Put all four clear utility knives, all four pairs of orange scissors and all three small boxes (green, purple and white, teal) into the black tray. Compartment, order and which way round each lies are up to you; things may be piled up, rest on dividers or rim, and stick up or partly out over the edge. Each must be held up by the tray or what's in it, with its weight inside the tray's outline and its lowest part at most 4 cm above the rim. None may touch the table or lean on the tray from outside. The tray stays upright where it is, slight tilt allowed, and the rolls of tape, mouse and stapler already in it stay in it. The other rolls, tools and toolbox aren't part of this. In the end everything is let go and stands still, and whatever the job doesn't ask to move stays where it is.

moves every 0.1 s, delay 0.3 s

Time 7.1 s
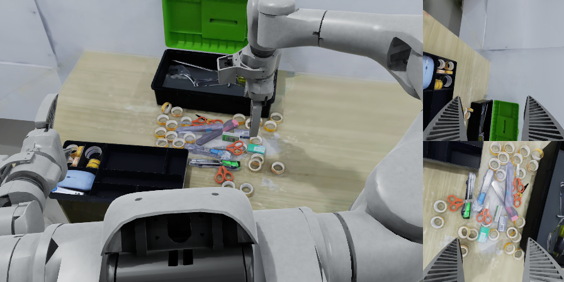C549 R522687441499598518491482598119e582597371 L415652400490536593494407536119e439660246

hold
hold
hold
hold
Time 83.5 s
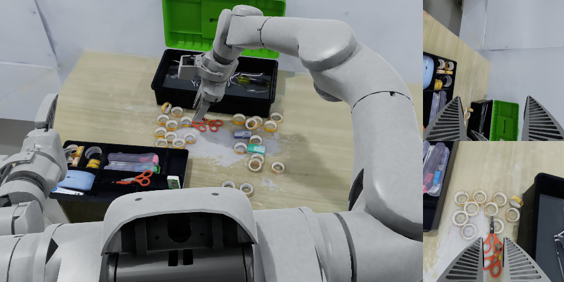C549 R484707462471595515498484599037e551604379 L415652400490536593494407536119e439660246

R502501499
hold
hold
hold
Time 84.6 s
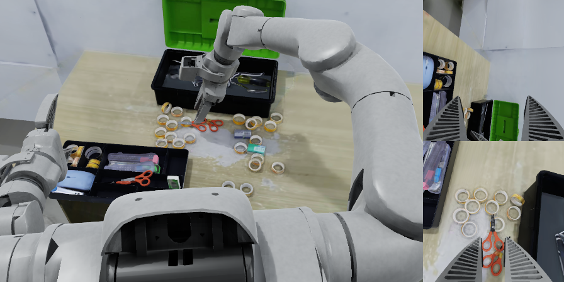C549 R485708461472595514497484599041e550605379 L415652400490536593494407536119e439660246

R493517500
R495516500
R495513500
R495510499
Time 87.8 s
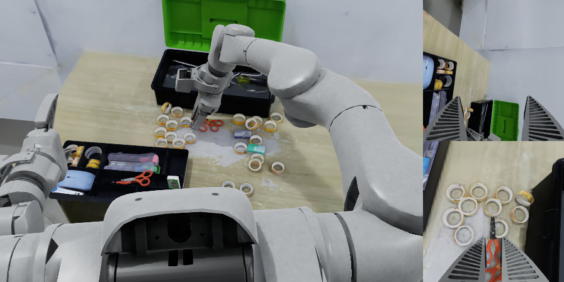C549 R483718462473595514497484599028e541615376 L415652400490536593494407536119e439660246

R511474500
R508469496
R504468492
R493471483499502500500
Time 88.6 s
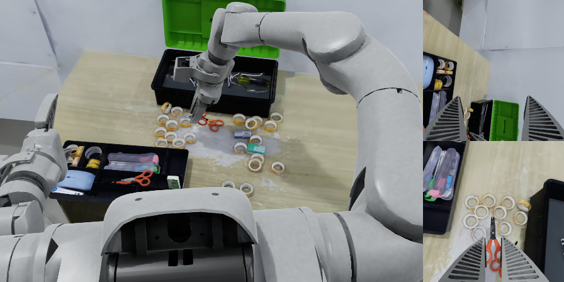C549 R480703453473595512498487599028e552599379 L415652400490536593494407536119e439660246

R455499456496503500500
R455500455496503500500
R456502456496503500500e474512498
R461505459496503499500e474515497
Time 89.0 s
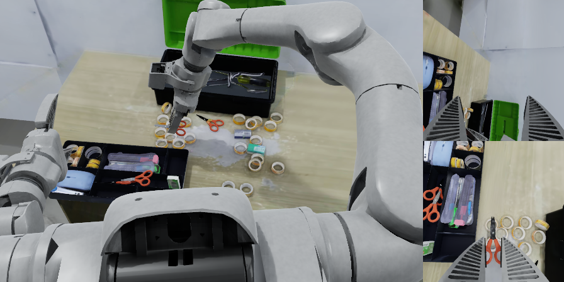C549 R464700438472596509504492600028e547597380 L415652400490536593494407536119e439660246

R466509462496503499500
R474509471497502499500
R481509479
R490507489
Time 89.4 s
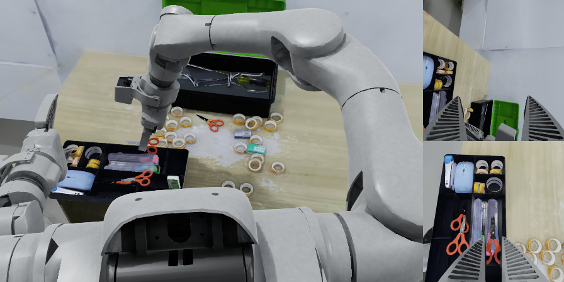C549 R447701423473596506508496600028e538600379 L415652400490536593494407536119e439660246

R496505495
R500503499
hold
hold
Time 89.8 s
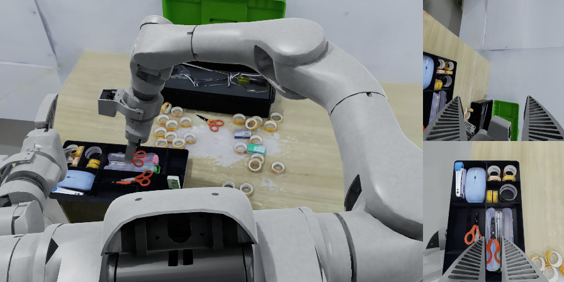C549 R442703417473596505509498600028e533603378 L415652400490536593494407536119e439660246

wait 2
R499502501
R497504501
R494508502
R493511502
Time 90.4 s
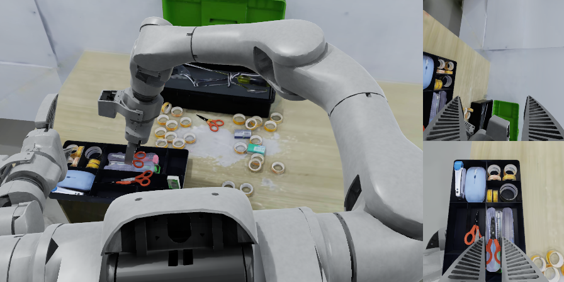C549 R442704417473596505509498600028e532603377 L415652400490536593494407536119e439660246

R493510501
R494508500
R497505500500500501514
R499502500500500500508
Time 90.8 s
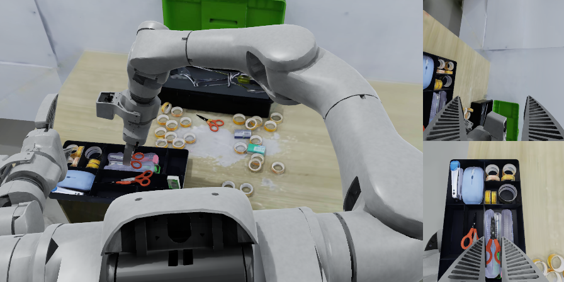C549 R440707418473596505510498600028e530605377 L415652400490536593494407536119e439660246

hold
hold
hold
hold
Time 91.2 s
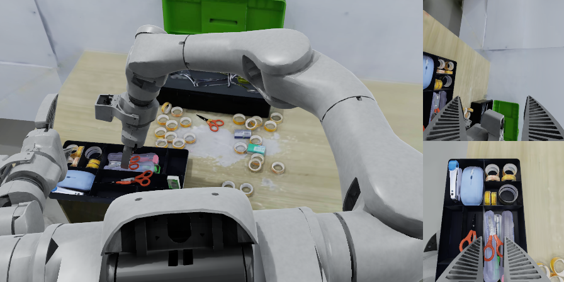C549 R439708418473596505510498599037e528606376 L415652400490536593494407536119e439660246

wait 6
R502497500
R503493500
R511488504500502501500
R517483508500503501500
R529484518501506501521
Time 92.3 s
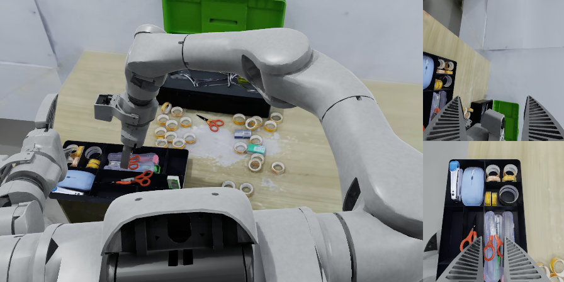C549 R440707418473596505509498600037e530605377 L415652400490536593494407536119e439660246

R534486524502508502521
R543493530502510503513
R547497532502511503500
R550499536502513504500
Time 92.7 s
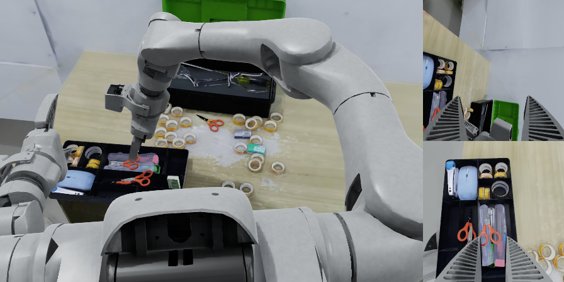C549 R449702424472596508516497599054e539603378 L415652400490536593494407536119e439660246

R551500536501513504500
R554500537501513504500
R554500538502513505500
R552504536502512505500
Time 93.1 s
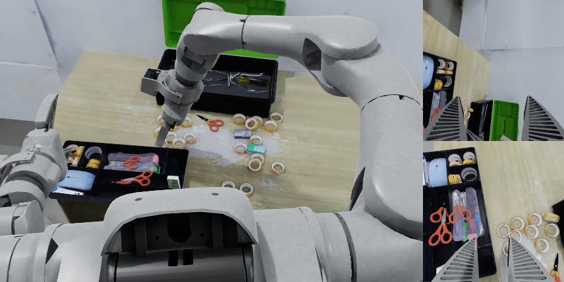C549 R469701438470594515532495595056e555603379 L415652400490536593494407536119e439660246

R550506535502512505500
R544511530501510504500
R540515526501509504500
R529516518500507503500
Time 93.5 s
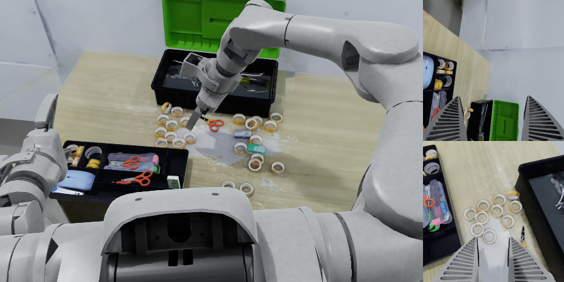C549 R488701453467592523547495588056e568605376 L415652400490536593494407536119e439660246

R522517513500505502500
R511513506
R505510501
R501506500
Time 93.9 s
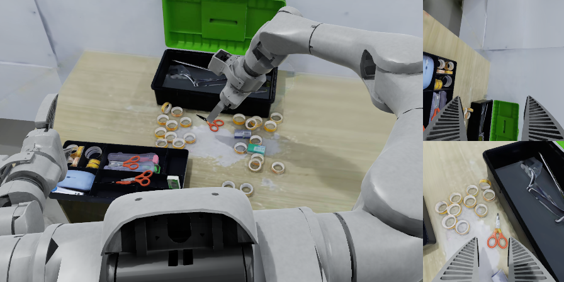C549 R501706462466590527556496583056e574608373 L415652400490536593494407536119e439660246

R500503500
R499502499
R499502499
R499502499
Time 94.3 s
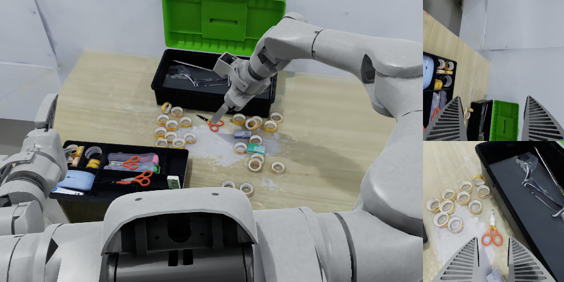C549 R502708462466590528556496582056e574610373 L415652400490536593494407536119e439660246

R499501499
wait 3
R500500499499501499507
R500500499498501498507
R499504500496501495500
R498506501495501494500
R495510502497500495500
R495513503498500496500
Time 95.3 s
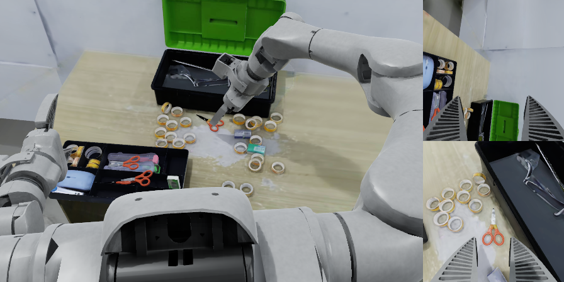C549 R502710462469592525557497582061e570610374 L415652400490536593494407536119e439660246

R495515502498500498500
R495514502
R496512502
R497509501
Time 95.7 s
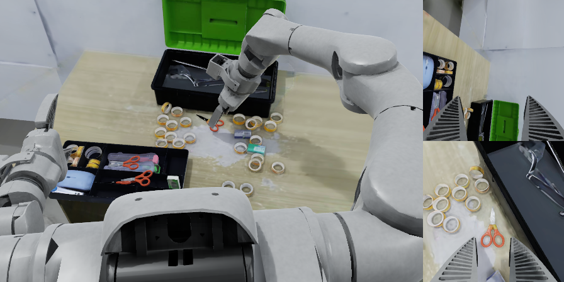C549 R501714463474594522557497582062e561611376 L415652400490536593494407536119e439660246

R498507500
R499505500
R500504500
R500503500
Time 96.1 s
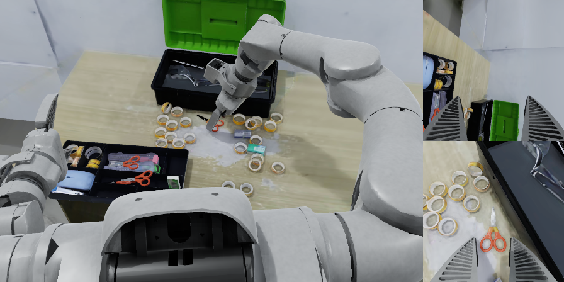C549 R499718464474594522557497582062e557613376 L415652400490536593494407536119e439660246

hold
hold
R500500500500500499495
R500500500500500499495
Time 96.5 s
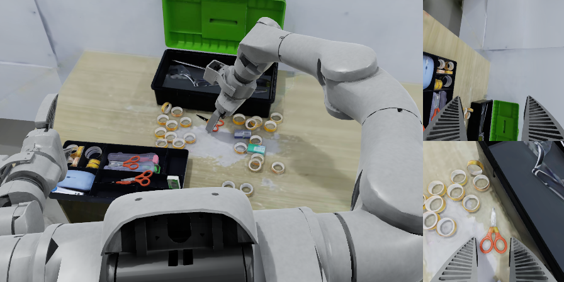C549 R499719464474594521557497582062e556614376 L415652400490536593494407536119e439660246

R501500500500500500494
R502500500500501500494
R501500500500500500494
R500500501500500500494
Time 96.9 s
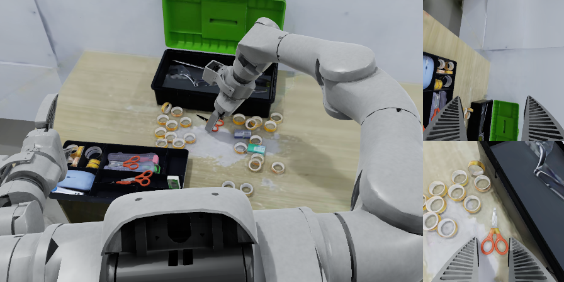C549 R499719464474594521557497582056e556614376 L415652400490536593494407536119e439660246

R501500501500500499494
R500500500500500500494
R499500500500500500495
R499500500500500500495
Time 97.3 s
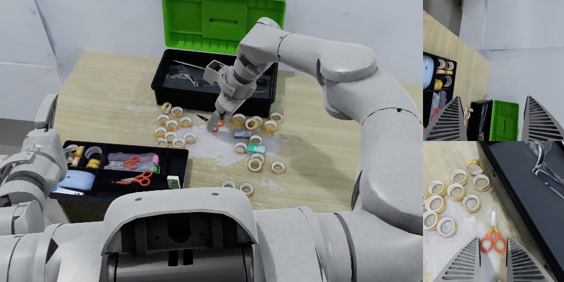C549 R499719464474594521557497582049e556614376 L415652400490536593494407536119e439660246

R499500500500500500507
hold
hold
hold
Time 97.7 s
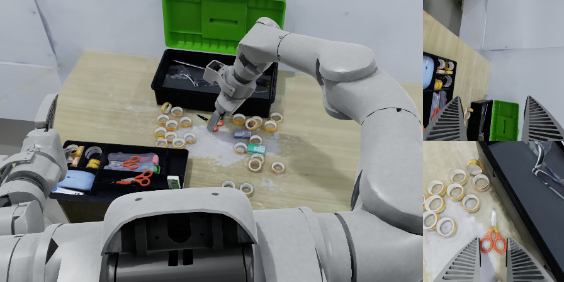C549 R499719464474594521557497582049e556614376 L415652400490536593494407536119e439660246

R501495499
R503490498
R506480497
R508472496
R503466493501499500500
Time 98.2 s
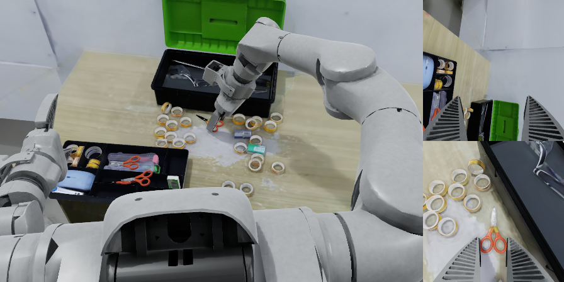C549 R499718463474594521557497582049e558613376 L415652400490536593494407536119e439660246

R499465490501498500500
R486468483500494500500
R476472478500492500500
R460481472500489500500
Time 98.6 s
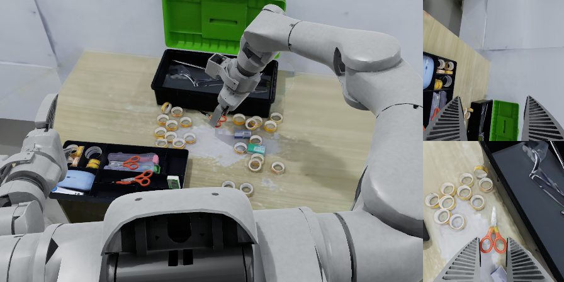C549 R500708459474594521556497583049e564607377 L415652400490536593494407536119e439660246

R453489470500487500500
R445495466500485500500
R442496465500485500500
R441497464500485501500
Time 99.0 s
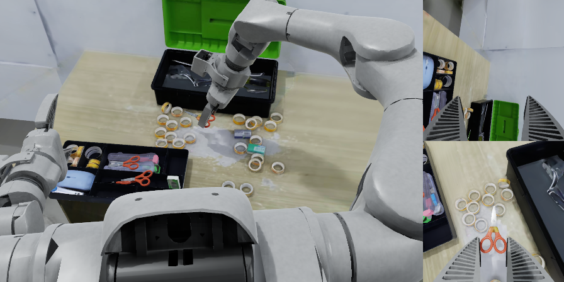C549 R487701448472595516544497590049e563602378 L415652400490536593494407536119e439660246

R442497465500485501500
R446498469500486501500e471506502
R451500472500487501500e471507500
R464506475499491501500
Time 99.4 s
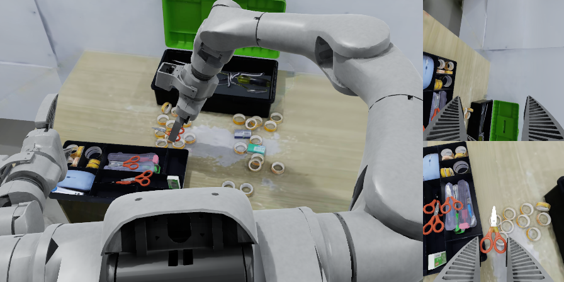C549 R466701434469595510525498597049e554602379 L415652400490536593494407536119e439660246

R473507482499493501500
R485506491500496501500
R493504496
R498502499
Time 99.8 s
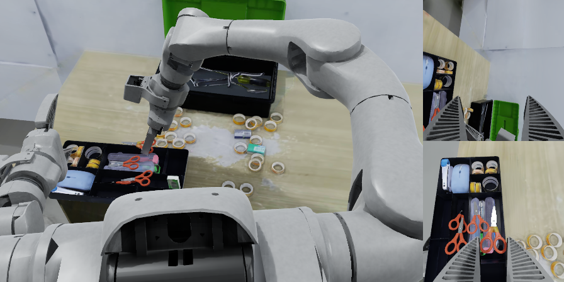C549 R451702426467594505511498599049e545604379 L415652400490536593494407536119e439660246

hold
hold
hold
hold
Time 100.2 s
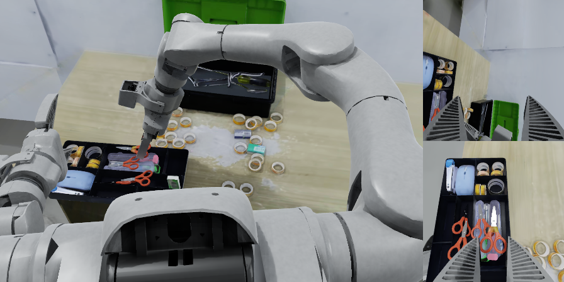C549 R449703424466594505510498599049e544605379 L415652400490536593494407536119e439660246

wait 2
R499502500
R498504500
R497507501
R496509502
R497509501
R498507499
R499504499499500500514
R500502499499500499509
